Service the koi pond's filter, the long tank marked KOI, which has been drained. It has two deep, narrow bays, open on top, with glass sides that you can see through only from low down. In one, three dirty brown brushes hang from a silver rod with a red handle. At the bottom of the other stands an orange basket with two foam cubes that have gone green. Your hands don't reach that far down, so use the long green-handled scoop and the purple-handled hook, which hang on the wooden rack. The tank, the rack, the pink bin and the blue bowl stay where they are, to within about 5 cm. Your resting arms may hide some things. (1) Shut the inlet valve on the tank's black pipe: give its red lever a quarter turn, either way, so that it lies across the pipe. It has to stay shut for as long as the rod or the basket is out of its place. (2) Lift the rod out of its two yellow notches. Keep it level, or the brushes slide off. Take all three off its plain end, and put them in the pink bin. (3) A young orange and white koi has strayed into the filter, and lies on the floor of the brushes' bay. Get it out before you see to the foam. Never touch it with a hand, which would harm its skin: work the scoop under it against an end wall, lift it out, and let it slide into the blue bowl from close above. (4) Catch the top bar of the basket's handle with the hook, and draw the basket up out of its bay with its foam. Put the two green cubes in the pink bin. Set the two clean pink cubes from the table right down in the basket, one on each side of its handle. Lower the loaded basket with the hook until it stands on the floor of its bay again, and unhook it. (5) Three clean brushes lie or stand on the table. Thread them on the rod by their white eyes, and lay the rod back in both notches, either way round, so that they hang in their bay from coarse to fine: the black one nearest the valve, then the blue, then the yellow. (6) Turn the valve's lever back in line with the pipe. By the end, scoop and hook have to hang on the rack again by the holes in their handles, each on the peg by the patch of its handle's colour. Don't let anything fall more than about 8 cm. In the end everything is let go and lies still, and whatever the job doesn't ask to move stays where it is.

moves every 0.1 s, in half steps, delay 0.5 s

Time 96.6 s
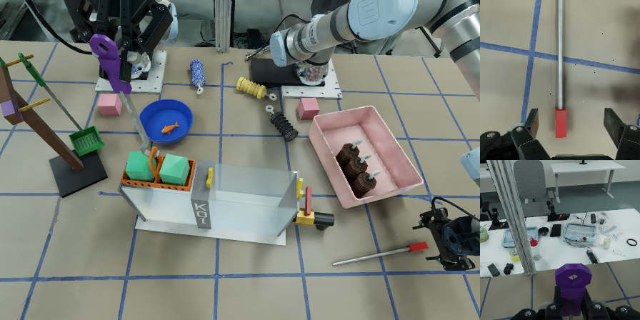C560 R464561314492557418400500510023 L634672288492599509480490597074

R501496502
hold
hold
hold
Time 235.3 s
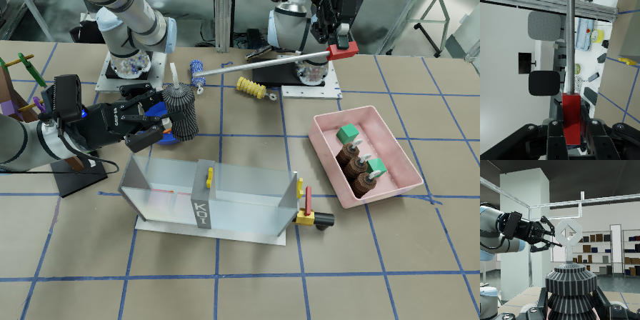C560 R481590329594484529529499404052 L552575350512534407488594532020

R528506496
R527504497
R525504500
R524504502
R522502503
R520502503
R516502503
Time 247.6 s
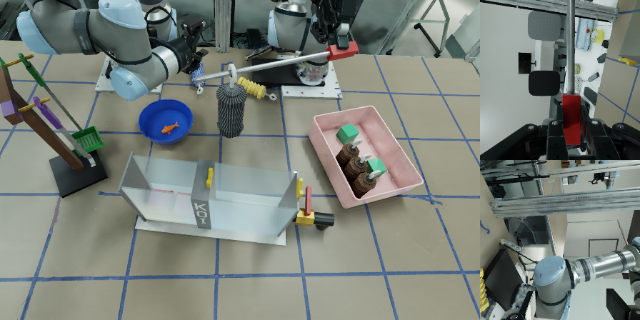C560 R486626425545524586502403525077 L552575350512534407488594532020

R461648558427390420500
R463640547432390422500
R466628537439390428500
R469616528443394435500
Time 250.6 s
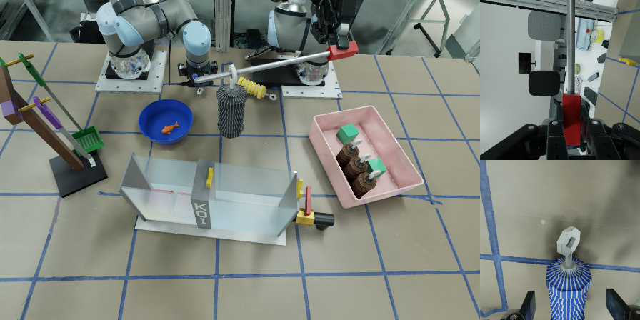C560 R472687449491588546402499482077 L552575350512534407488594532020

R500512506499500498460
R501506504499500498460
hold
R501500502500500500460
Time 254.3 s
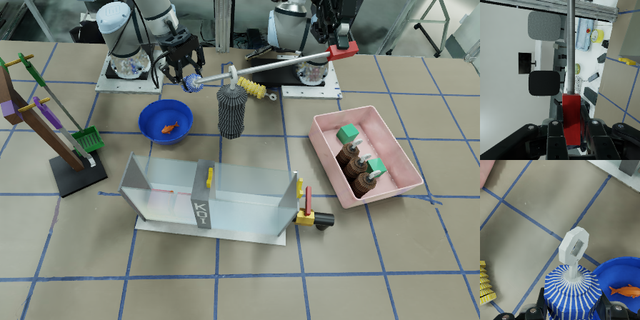C560 R476649399536592484425518437053 L552575350512534407488594532020

R501496497
hold
hold
R508482480496498495490
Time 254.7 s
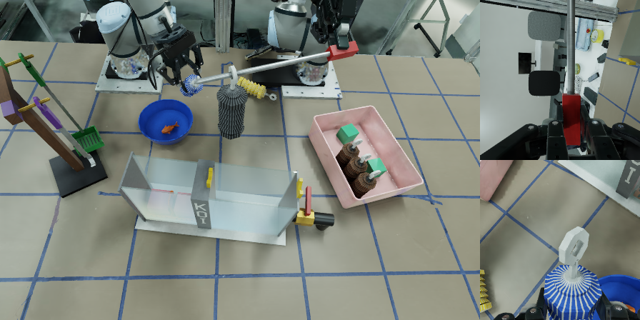C560 R476647395539590481427518434053 L552575350512534407488594532020

R526442429488492485490
R546386354475482471490
R560324273459472457490
R550344300463476462490
R540310253451472458490
R523358314463478468490
R508330277451474464490
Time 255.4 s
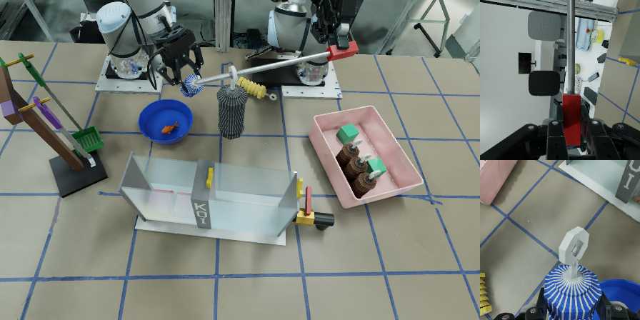C560 R478643391543588479429519432053 L552575350512534407488594532020

R502372332461480473490
R486352305451478470490
R475354308448478474490
R470370330453480476490
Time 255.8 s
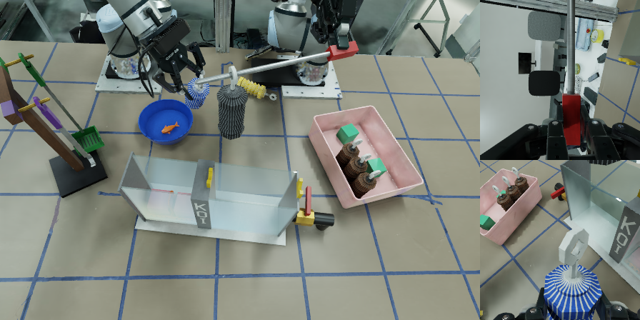C560 R484622364560575471440517422053 L552575350512534407488594532020

R476406377464486483490
R482442424478490491490
R488468460488496496490
R493484481495498498490
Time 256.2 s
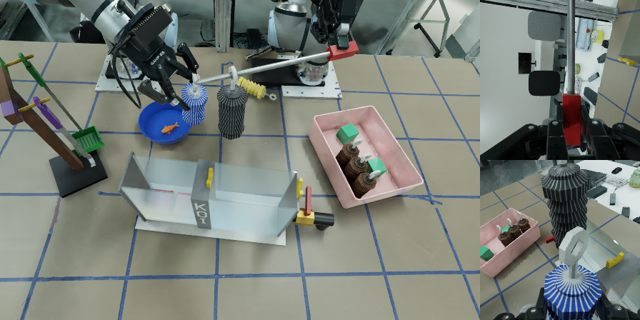C560 R485605341571561465449509414053 L552575350512534407488594532020

R497492491
R498496494
hold
hold
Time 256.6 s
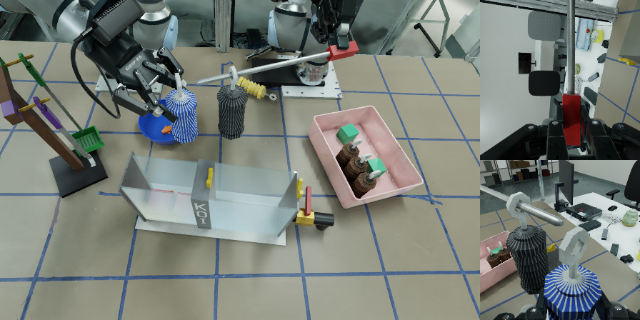C560 R482594327577551461455500411053 L552575350512534407488594532020

hold
hold
hold
hold
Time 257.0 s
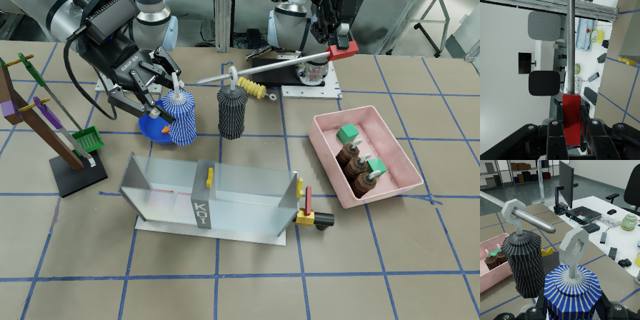C560 R481593326577550461455500411053 L552575350512534407488594532020

R507502502499498498490
R515504501
R523504500499496496490
R530506502501496496490
R526506501
R527506503501496496490
R526506501
R524506502
R523504505
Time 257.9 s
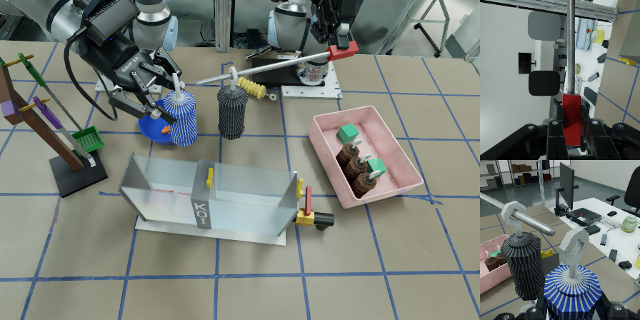C560 R483593326578549461456500410053 L552575350512534407488594532020

R524504507499498498490
R522502507
R522504507
R517504505
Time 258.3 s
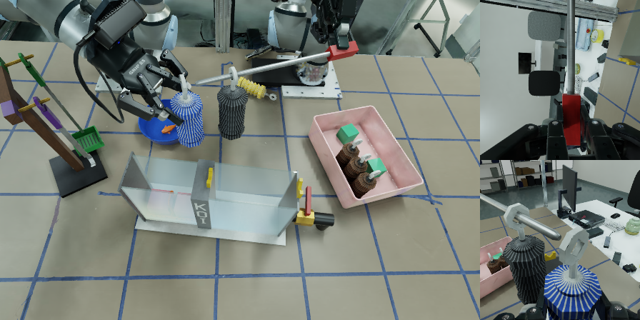C560 R486594326579548462457500410053 L552575350512534407488594532020

R515504505
R513504506
R513502506
R513502506
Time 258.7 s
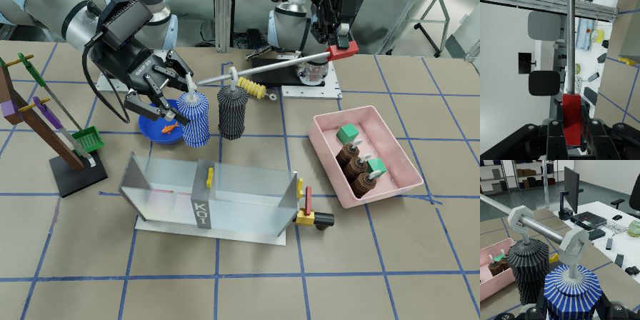C560 R488594326580547463458500409053 L552575350512534407488594532020

R513502506
R513502506
R513502506
R510504505
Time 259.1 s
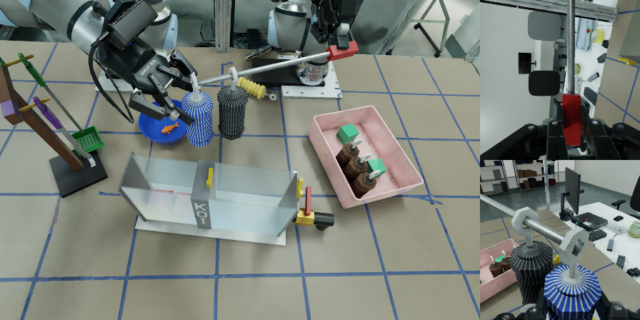C560 R490594327580547463458500409053 L552575350512534407488594532020

R508504504
R508504504
R508504504
R508504506
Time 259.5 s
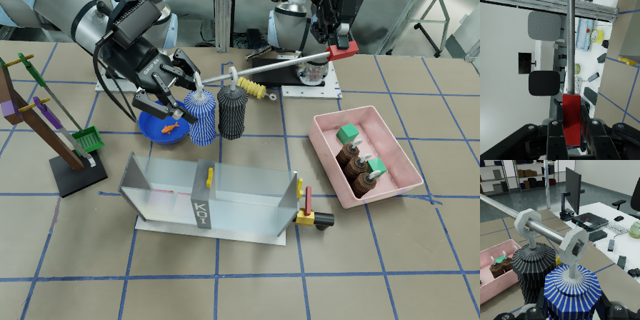C560 R491594327580547463458500409053 L552575350512534407488594532020

R510502505
R510502505
R510502505
R510502505
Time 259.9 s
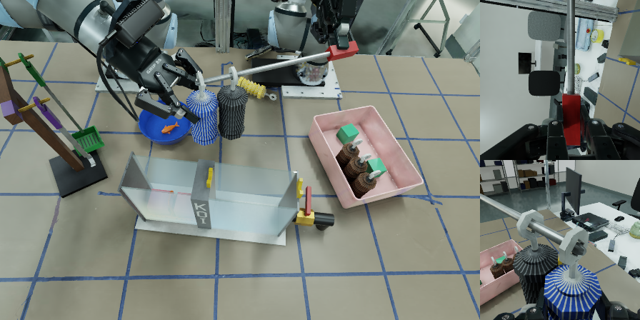C560 R492594327580547463458500409053 L552575350512534407488594532020

R508502504
R506502504
R505502502
R503502501
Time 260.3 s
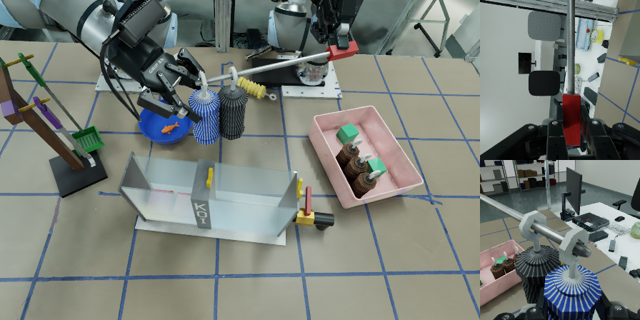C560 R493594328580547463458500409053 L552575350512534407488594532020

R503504501
hold
hold
hold
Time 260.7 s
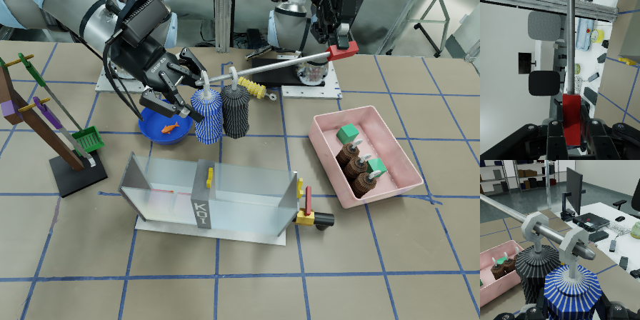C560 R494594328580547463458500409053 L552575350512534407488594532020

hold
hold
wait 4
R510498505
R522498507
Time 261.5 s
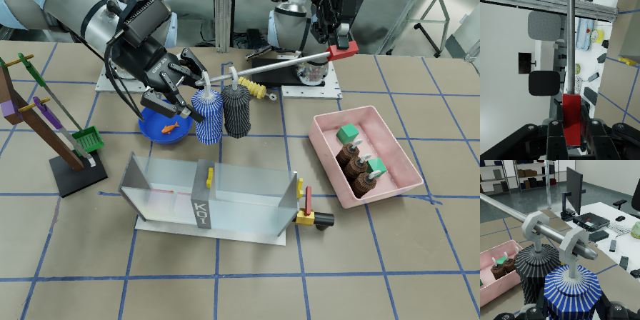C560 R494594328580547463458500409053 L552575350512534407488594532020

R522498507
R529498511
R534498511
R539496514
R533496510
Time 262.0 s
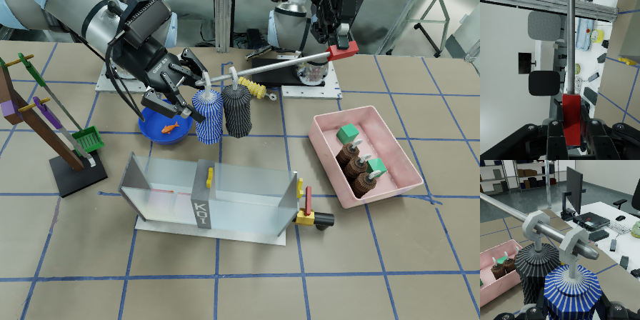C560 R495594328580547463458501409053 L552575350512534407488594532020

R536496511
R536496511
R541496513
R533496510
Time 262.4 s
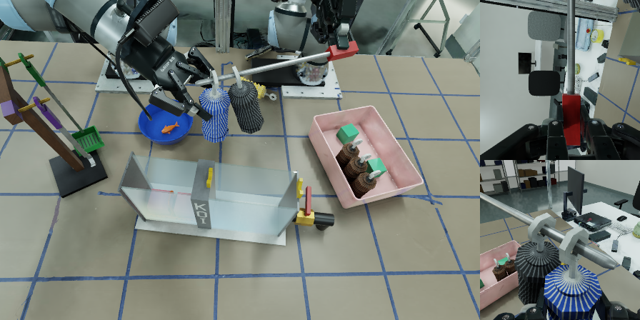C560 R499594330580547463458501409053 L552575350512534407488594532020

R531496510
R531496510499502498490
R518496504
R504498501
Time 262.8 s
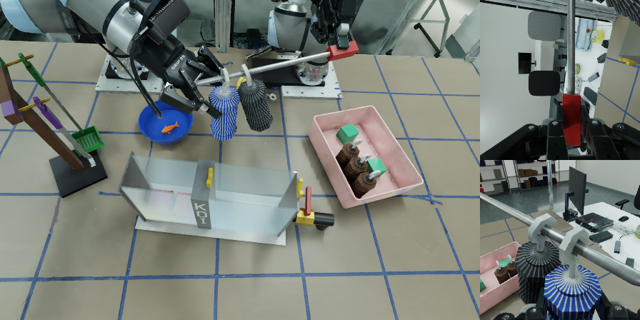C560 R503594331580547463458501409053 L552575350512534407488594532020

R492500496
R485502495
R485500495500500500514
R488498496500500500511
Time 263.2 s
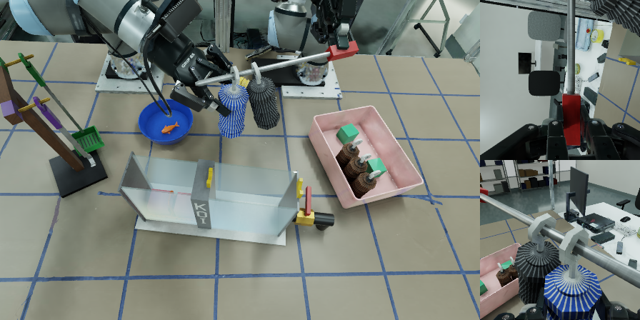C560 R507594333580547463457501409053 L552575350512534407488594532020

R493498498500500500511
R496496499500500500511
R497496499500500500511
hold
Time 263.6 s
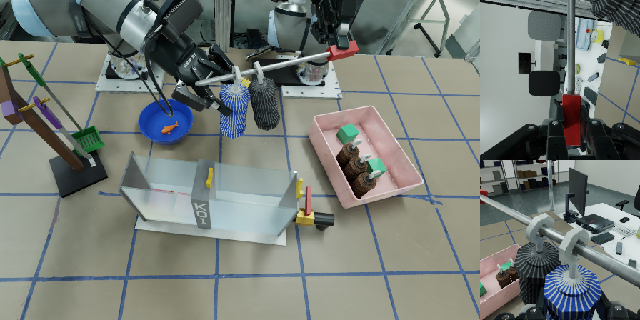C560 R506594332580546462457501410053 L552575350512534407488594532020

hold
R498496501
R499496498
R500496500
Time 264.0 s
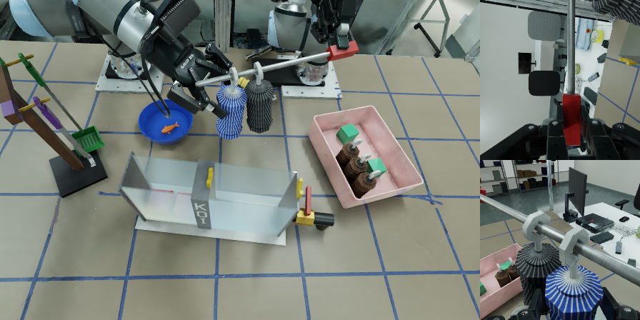C560 R505595332580547462457501410063 L552575350512534407488594532020

R500496500
hold
R489490504
R480486509
R472482512
R474484511
R457472522500500500514
R440460529500500500514
R439456530500500500514
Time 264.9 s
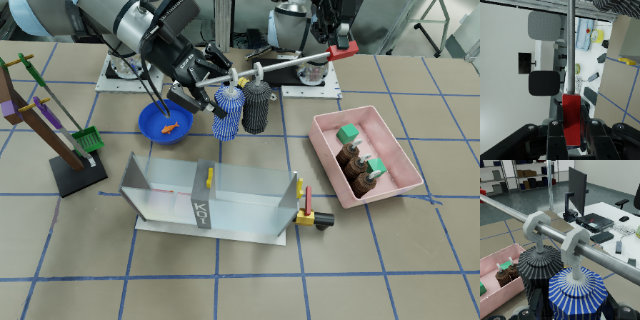C560 R505594332580547462457501410063 L552575350512534407488594532020

R440458529500500500514
R457468522500500500508
R473480514
R486490507
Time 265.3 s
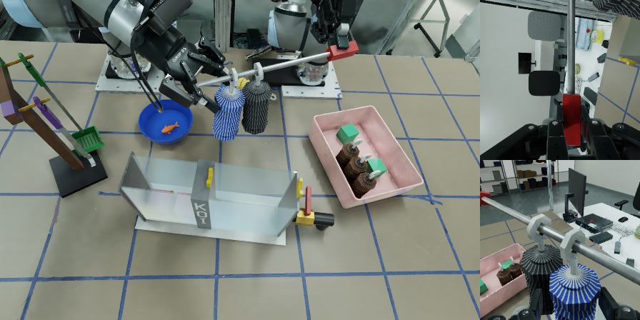C560 R501591334580547462457501410063 L552575350512534407488594532020

R492496503
R496498501
hold
hold
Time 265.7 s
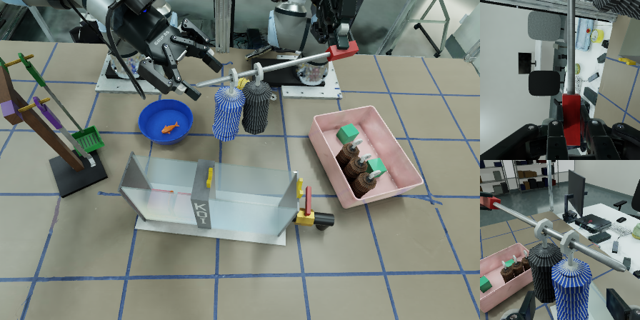C560 R494586337580547462457501410078 L552575350512534407488594532020

hold
R509514514503498501500
R536552547507498508500
R568606597515498518500
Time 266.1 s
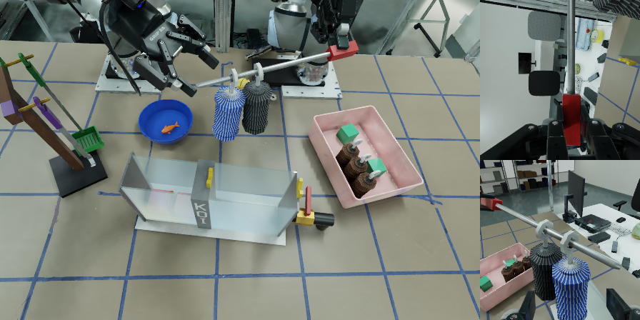C560 R493586337580547462457501410078 L552575350512534407488594532020

R597660655521498529500
R583640638518500526500
R583668676518500534500
R571682702518502538500
R552648666513502531500
R540652681511502532500
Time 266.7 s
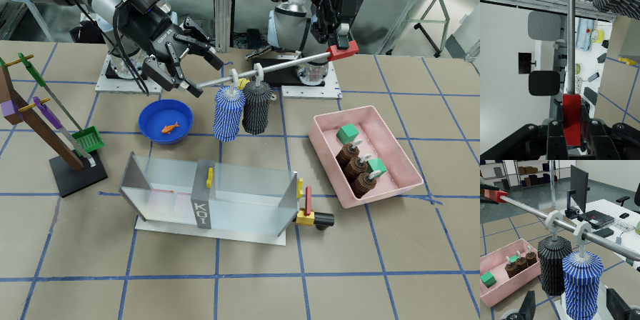C560 R498593344578552465458503409078 L552575350512534407488594532020

R524638670507502532500
R513614646505502526500
R505582604502500518500
R502550565502500512500
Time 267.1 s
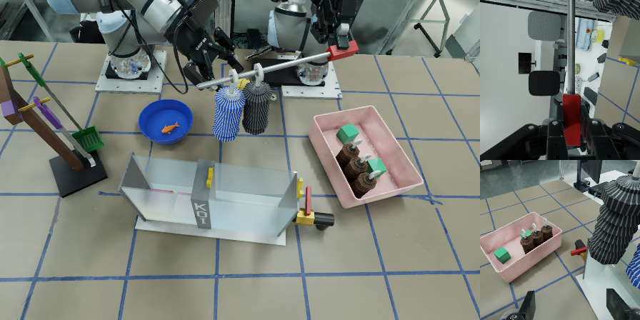C560 R509614366570565470457504410078 L552575350512534407488594532020

R499526534
R500514517
R501506508
R499504504
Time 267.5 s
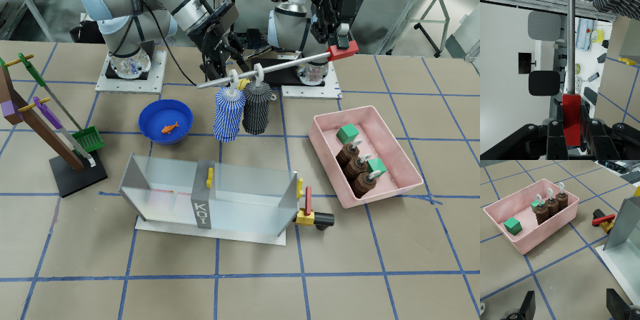C560 R512629384562573471456502410078 L552575350512534407488594532020

hold
hold
hold
R508512510
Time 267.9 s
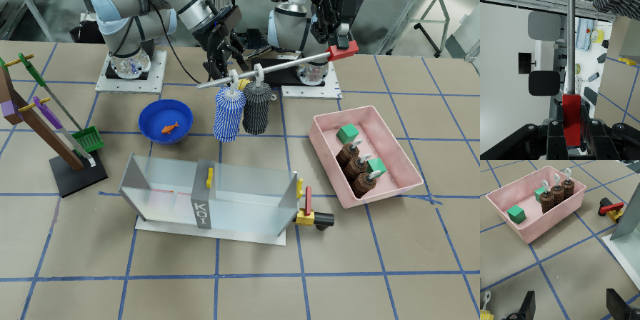C560 R512632388560575472456501410078 L552575350512534407488594532020

R527542535508500506500
R554582574515500514500
R579630621523500524500
R594670670527500533500
R577644645521500529500
R572660674518500534500
R560666689513500536500
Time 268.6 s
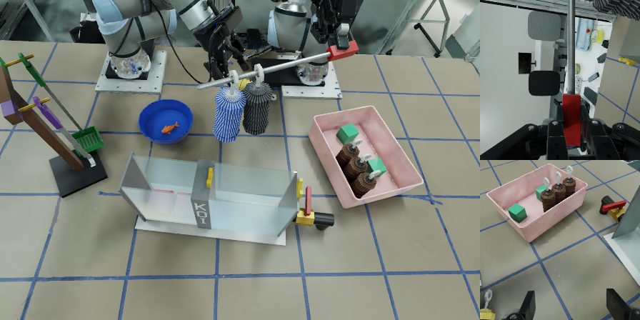C560 R513635391559576473456502410078 L552575350512534407488594532020

R545630652508500529500
R536634661504500528500
R523620651500500525500
R516600628499500522500
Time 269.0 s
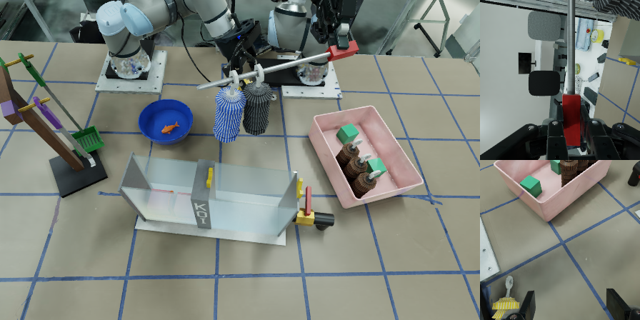C560 R523653409549585482456506411078 L552575350512534407488594532020

R507572593499500515500
R503544556499500509500
R502522529
R503510514
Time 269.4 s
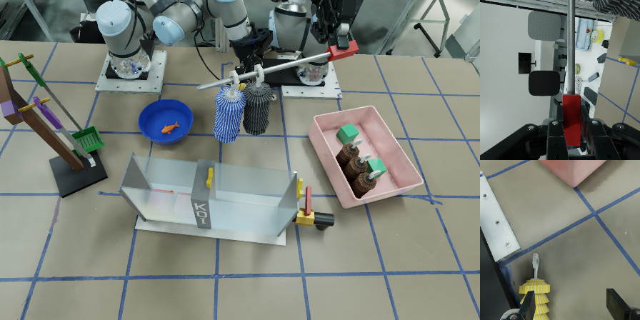C560 R529670428537591485455504411078 L552575350512534407488594532020

R502506506
R501504502
hold
hold
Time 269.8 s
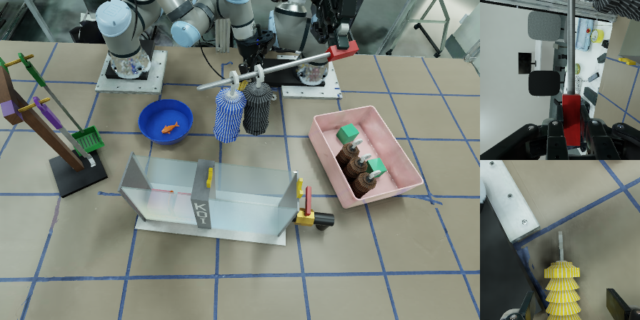C560 R530678439532594484455500411078 L552575350512534407488594532020

hold
R509500501500494500500
R532500499499478503500
R558500496499456503500
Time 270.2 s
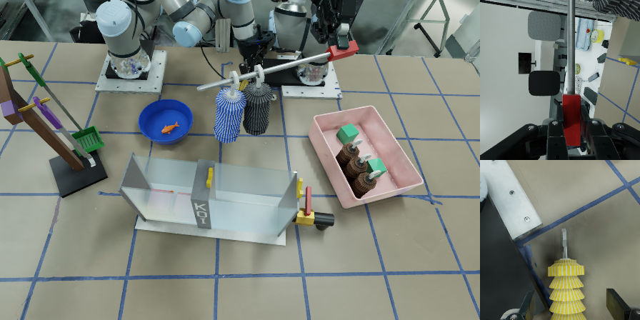C560 R530679440532594484455500411078 L552575350512534407488594532020

R583500494499438503500
R593500493498428501500
R583500494497436499500
R560500496497454499500
R537500497499472498500
R520498497499484498500
R510498499500492500500
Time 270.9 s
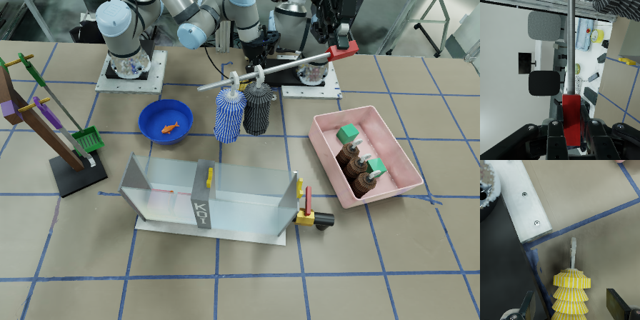C560 R537679440533594490472499404078 L552575350512534407488594532020

R506498498
hold
hold
hold
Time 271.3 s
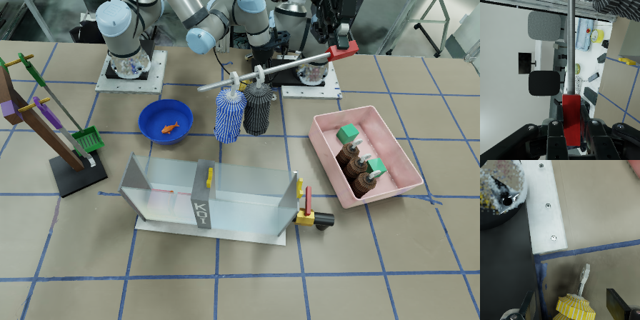C560 R544679439535594495491498400078 L552575350512534407488594532020

hold
hold
hold
hold
